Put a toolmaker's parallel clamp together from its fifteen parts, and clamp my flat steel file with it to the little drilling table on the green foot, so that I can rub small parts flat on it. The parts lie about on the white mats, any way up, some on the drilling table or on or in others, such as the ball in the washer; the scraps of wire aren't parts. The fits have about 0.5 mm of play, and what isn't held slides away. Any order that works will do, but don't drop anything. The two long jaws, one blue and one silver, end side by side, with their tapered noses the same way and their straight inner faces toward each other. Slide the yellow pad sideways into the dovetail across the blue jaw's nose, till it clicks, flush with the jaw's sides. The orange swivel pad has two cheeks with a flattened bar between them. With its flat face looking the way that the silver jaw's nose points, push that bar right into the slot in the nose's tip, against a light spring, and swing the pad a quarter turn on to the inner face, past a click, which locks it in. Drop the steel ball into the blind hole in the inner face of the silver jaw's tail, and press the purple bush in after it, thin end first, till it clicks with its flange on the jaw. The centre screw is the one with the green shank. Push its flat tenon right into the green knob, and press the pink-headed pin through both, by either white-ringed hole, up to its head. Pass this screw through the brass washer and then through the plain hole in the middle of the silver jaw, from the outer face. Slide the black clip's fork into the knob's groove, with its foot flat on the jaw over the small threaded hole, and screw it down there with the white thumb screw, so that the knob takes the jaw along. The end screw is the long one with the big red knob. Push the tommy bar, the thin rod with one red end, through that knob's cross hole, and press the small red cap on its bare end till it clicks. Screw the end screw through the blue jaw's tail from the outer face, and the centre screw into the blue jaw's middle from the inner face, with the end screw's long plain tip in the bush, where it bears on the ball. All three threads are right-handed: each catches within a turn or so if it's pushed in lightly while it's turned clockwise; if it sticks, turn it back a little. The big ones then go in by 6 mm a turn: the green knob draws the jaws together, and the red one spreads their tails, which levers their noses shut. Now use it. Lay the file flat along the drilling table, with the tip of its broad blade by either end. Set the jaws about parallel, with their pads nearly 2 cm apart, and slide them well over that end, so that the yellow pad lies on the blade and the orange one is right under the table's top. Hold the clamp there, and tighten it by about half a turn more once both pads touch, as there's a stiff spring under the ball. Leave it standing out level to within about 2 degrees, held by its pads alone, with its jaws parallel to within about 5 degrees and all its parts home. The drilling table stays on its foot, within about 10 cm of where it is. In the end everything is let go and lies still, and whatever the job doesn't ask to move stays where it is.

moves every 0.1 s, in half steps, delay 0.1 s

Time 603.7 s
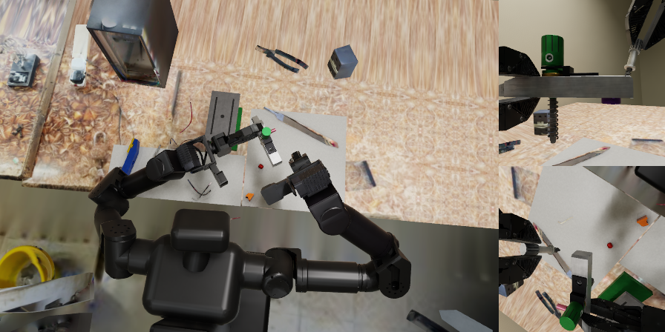C574 R537785337503587549451459577016e593768256 L510799369591504541494600505026e378833314

R478496497496490489490 L491522484500512502490
R474494498497488487490 L491526486499512504490
R474494496499488487490 L490526490499510504490
R480496497498490489490 L492518490500508502490
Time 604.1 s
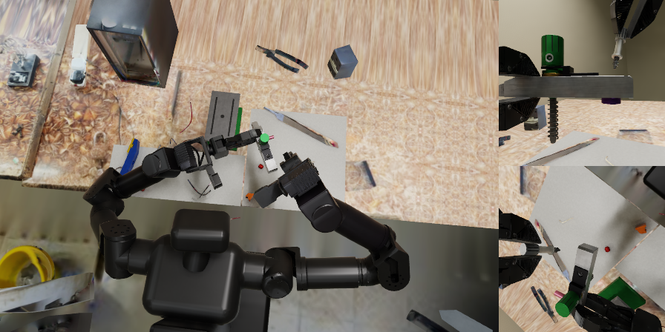C574 R532784336506588548442465573016e591764261 L509803365594506533492600505026e375832313

R480498497498490489490 L492518490500508502490
R476496499498490489490 L491522486499510504490
R472496498497490487490e486464515 L491524486499510504490
R472498498497488487490e485460513 L491522486499510504490
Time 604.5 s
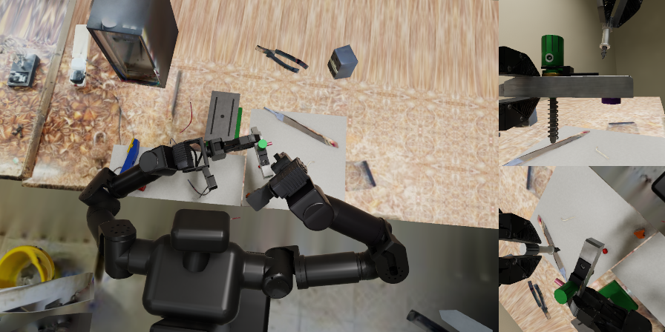C574 R527783336510588547434470569016e590760265 L508807362596508526491599505026e372830313

R480496499498490489490 L492518488499510504490
R480496499498492491490 L495512495
R476500499498492489490 L498504502
R476500499498490489490
